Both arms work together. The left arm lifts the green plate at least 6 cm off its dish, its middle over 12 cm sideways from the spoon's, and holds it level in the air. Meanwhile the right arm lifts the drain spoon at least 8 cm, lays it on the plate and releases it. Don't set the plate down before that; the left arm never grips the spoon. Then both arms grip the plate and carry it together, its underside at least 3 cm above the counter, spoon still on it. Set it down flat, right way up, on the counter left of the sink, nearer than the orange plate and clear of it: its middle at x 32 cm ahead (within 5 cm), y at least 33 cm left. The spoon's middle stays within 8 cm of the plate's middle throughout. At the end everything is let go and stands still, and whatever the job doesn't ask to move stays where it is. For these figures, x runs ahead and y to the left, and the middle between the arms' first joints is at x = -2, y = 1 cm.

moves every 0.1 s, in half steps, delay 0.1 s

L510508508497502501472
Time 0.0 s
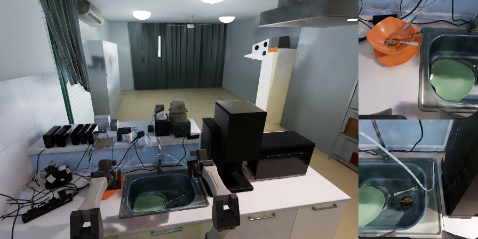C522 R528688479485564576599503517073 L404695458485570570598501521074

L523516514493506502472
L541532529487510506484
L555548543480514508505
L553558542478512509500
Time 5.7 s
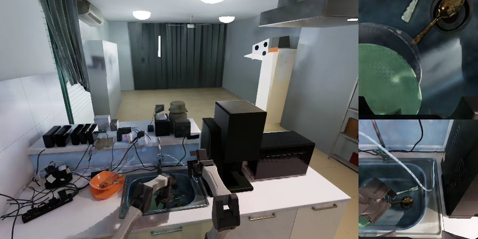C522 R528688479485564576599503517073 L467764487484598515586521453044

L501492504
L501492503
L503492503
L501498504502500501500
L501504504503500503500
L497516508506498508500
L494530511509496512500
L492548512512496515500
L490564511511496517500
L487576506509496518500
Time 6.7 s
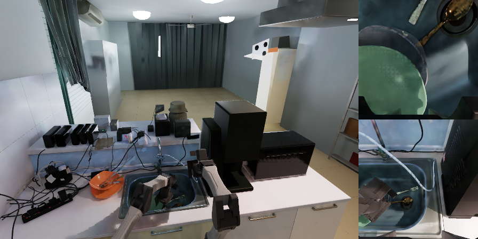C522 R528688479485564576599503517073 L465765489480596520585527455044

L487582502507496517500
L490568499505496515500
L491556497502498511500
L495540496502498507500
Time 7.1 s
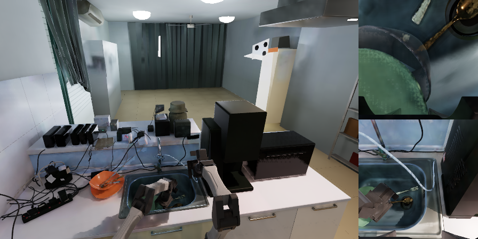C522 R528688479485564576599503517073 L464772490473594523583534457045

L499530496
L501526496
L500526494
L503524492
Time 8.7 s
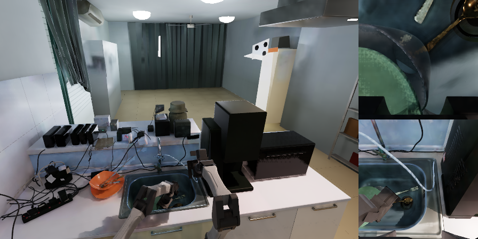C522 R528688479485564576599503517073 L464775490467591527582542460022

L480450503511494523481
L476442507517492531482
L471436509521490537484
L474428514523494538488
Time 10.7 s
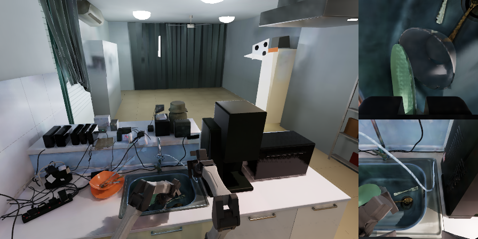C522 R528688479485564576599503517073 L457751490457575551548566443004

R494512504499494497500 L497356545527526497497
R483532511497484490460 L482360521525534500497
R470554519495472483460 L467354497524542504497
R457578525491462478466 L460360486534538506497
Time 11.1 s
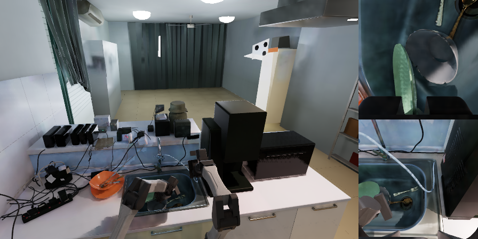C522 R528688480485563576598501519050 L455745490464574557541567438004

R453600526485456476487 L463370485545532503497
R461594516486462478507 L470386496545522503497
R463586515488462479500 L467400491549518506497
R459582515490460480500 L467406486553514506498
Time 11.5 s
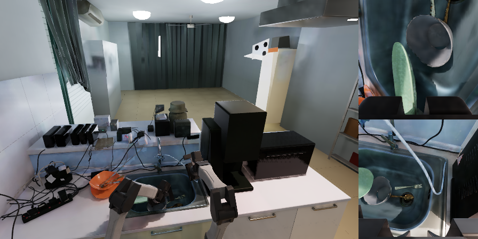C522 R522698484479568570593492535026 L448740481474570566528571435004

R460576518491462482500 L464406481551512505498
R459586515488460481500 L463400479555510507498
R459590513488458479500 L464398477558510503498
R461584509490460481500 L464402475556506505498
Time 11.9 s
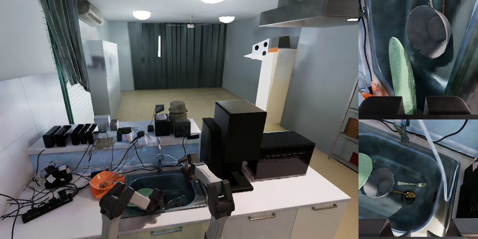C522 R517706488475572565586485549025 L442740472479562575519578440003

R456590510488458479500 L463402472556506505498
R456592512488456479500 L464402475560508504498
R461582509490462481500 L476402483555506500498
R457582513490458480500 L487402495552504497498
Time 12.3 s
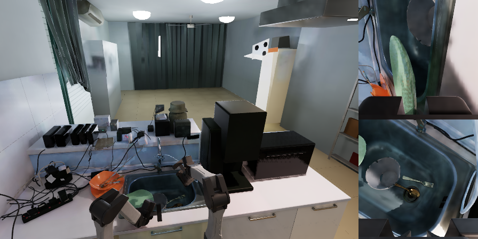C522 R511718491471579555572480566025 L432740459482552583508585449003

R455578518492456480500 L497400509551504494498
R459560520495462483500 L502404513547502493498
R456564523495460483500 L504410518539498492497
R455566526495456483500 L510414525535496491497
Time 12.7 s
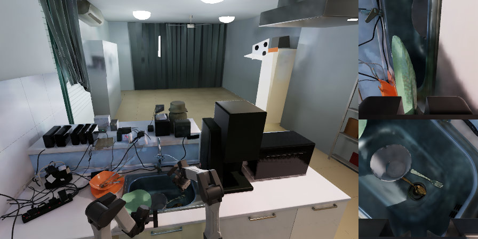C522 R507728492471583547560477577025 L431738457484546588505589455004

R459556526496462486500 L510416525533496490497
R463568527498460489500 L509420522530496492497
R467576527498458489500 L507422522530496492497
R467576535499458491500 L506430519526496492497
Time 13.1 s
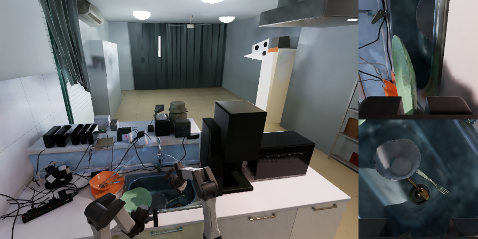C522 R502736496470586541545475586025 L431735458485541590506591459004

R467584539501458492500 L505450515520496492497
R469584540502456494500 L503472510510496495497
R468586544501456496500 L504488508
R475564534503466499500 L504496506
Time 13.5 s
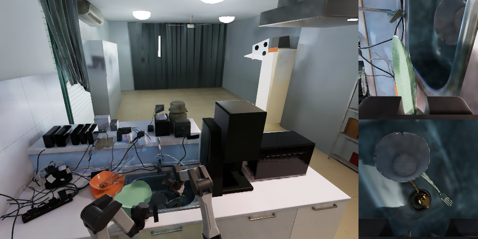C522 R499748502468588534527474593025 L431728460484533593509594468004

R478566533504464499500 L505500504
R478570533504460499500 L504502501
R480576538504460501500 L503504499
R489588532504456506500 L501506498
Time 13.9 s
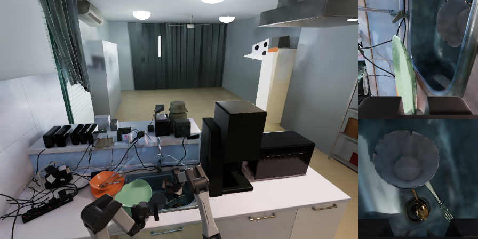C522 R495758508463588530509471595025 L432727461484532593510595470004

R496586524507452511500 L501506498
R497564516505460510500 L501506498
R493558514508460513500 L499506497
R488552511509458516500 L501506498
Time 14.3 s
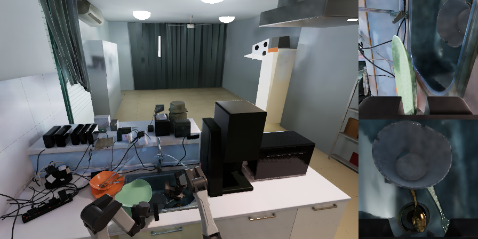C522 R496767511456586525495470595025 L432727461484532593510595470004

R487550508509460518500 L501506498
R494552504507464515500 L500504500
R496548501505468515500
R493542502506472513500
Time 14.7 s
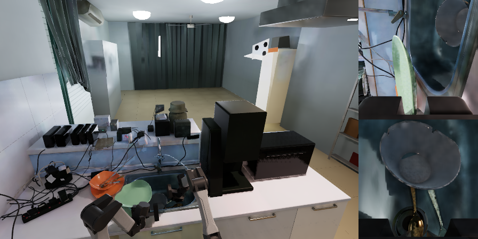C522 R496772513447582521483465592025 L432727461484532593509595469004

R492540499504474512500
R492536499504476512500
R494536500502478511500
R497536497503480510500
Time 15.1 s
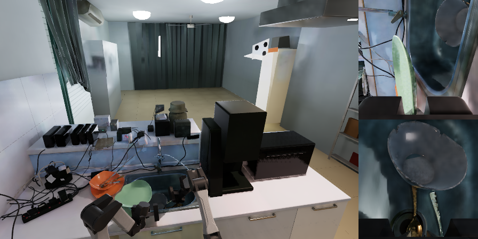C522 R495775514441579517475462589025 L432727461484533593509594469004

R498536495501482509500
R497532490500486506500
R497526490498490506500
R497524490497494503500
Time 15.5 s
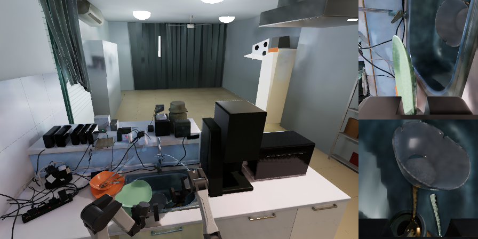C522 R495777515438577515470459586025 L432727461484533593510594469004

R499522491497496503500
R499524491
R501522490
R503516492
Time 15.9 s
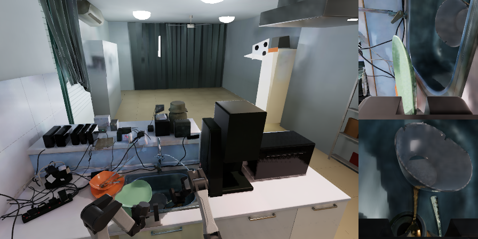C522 R495778514437576514469459586025 L432727461484533593510594469004

R501506498
hold
hold
hold
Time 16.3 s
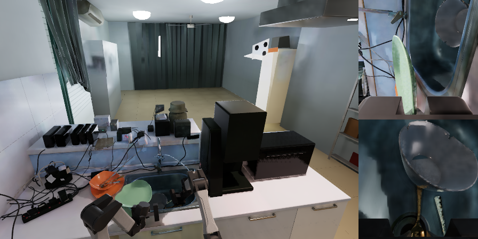C522 R495780514436576513469459586025 L432727461484533593510594468004

R497506501
R494512504 L500500500499500502497
R487528508500502500500
R481542512 L500500500499500504497
R476550513499504502500 L498500499498500506497
R476550515 L497500497497500508497
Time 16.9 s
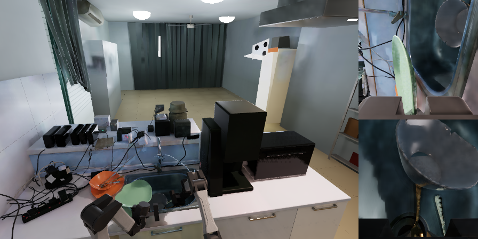C522 R494784516436576514469458586025 L432727461484533593510594469004

R473542512 L497502497497500509497
R471532511 L497500497497500509497
R475518506 L498500499497500509497
R482510504 L498498499497500508497
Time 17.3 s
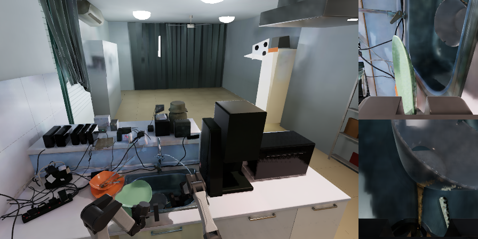C522 R492792518436575514470458586025 L432727461484534593508594467004

R487506500 L498498499499500508497
R490504499 L497498497500500506497
R491504497
R491504495
